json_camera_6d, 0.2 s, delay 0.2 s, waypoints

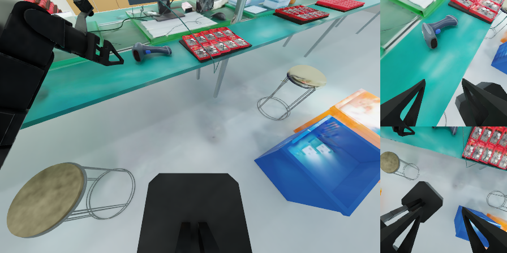R 164 -242 111, -31 28 91, 69 -59 41, 79. L -278 -245 380, 29 -15 95, 90 38 -21, 74. Base. Camera 305, 0 -50 -87
{"right": {"position": [0.164, -0.242, 0.111], "rotation": [-0.654, -0.756, 0.007, 0.691, -0.593, 0.413], "gripper": 0.079}, "left": {"position": [-0.278, -0.245, 0.380], "rotation": [0.328, -0.912, -0.248, 0.900, 0.381, -0.213], "gripper": 0.074}, "base": [0.000, 0.000, 0.000]}

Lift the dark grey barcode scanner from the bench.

{"right": {"position": [0.165, -0.242, 0.111], "rotation": [-0.646, -0.763, -0.001, 0.696, -0.590, 0.410], "gripper": 0.080}, "left": {"position": [-0.277, -0.245, 0.380], "rotation": [0.327, -0.911, -0.252, 0.898, 0.382, -0.216], "gripper": 0.075}, "base": [0.013, -0.015, 0.021]}
